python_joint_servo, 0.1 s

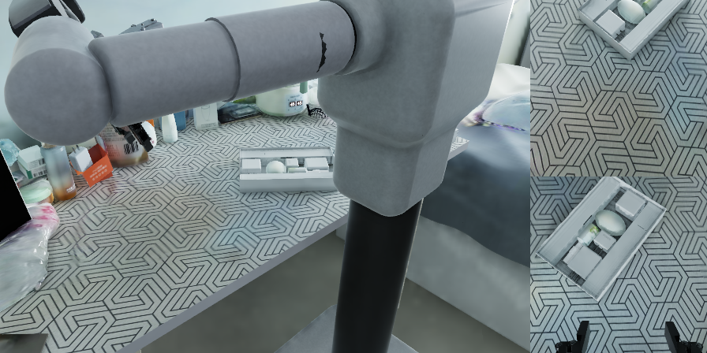R joints 120 84 -126 -100 40 12 73, 360 -279 235, 4 56 -83, 100 -7 0, 70. L joints -92 83 93 -104 -26 22 -79, 358 303 222, 3 -39 -92, -100 -8 0, 48. Camera -370 643 613, 63 -58 -52, -68 -74 0
right.servo_j([2.100, 1.461, -2.199, -1.747, 0.704, 0.210, 1.278])
right.gripper.move(0.070)
left.servo_j([-1.601, 1.453, 1.627, -1.818, -0.454, 0.382, -1.381])
left.gripper.move(0.048)

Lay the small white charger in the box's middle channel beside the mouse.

finish()
